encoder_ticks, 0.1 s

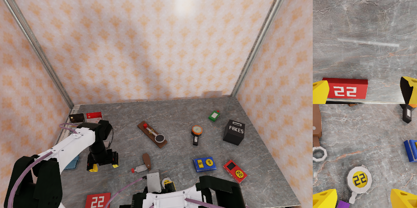R joints 83 115 77 -72 48 86, 157 -24 81, 70 -33 -64, -6 -91 40, 58. L joints -10 98 69 -70 3 -21, 251 234 84, -18 -2 -98, 15 -99 -1, 76. Camera -49 8 800, 69 -3 -72, -6 -100 -1
2988,3358,2919,1229,2590,3027,58,1934,3165,2832,1249,2087,1806,76

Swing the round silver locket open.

2994,3404,2897,1263,2651,3215,59,1934,3165,2832,1249,2087,1806,76
